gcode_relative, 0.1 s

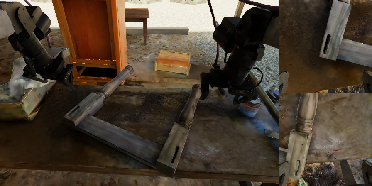R 310 -246 216, 19 0 -98, -19 -98 -4, 90. L 391 276 223, 32 -7 -95, -22 -98 0, 90. Camera -82 1 555, 78 -1 -63, -1 -100 0

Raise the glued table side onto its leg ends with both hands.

T1 G91 G1 X2.6 Y8.5 Z-8.5 A0.1 B1.3 C-1.1 S89.6
T2 G91 G1 X9.8 Y-6.4 Z-8.4 A0.4 B0.6 C-1.1 S89.6
